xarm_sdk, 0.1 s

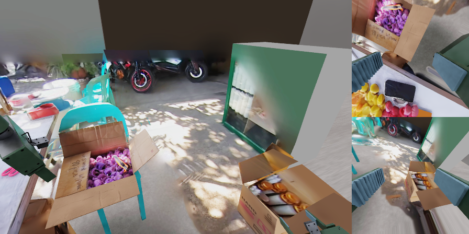R 474 -410 -74, 94 -2 -35, 9 -95 30, 86. L 496 389 151, 29 -2 -96, -64 -75 -18, 86. Base. Head 0 28. Camera 132 2 508, 88 0 -47, 0 -100 0
right.set_servo_cartesian([473.8, -410.0, -74.3, 139.3, -62.4, 43.0])
right.set_gripper_position(849)
left.set_servo_cartesian([496.0, 388.9, 151.1, -169.5, -13.5, -43.2])
left.set_gripper_position(848)
base.move(0.0, 0.0, 0.0)
head.move(0.0, 28.2)

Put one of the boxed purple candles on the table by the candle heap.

right.set_servo_cartesian([473.7, -409.8, -74.0, 139.3, -62.5, 43.0])
left.set_servo_cartesian([495.9, 389.0, 151.0, -169.5, -13.5, -43.3])
base.move(9.1, -4.4, -1.1)
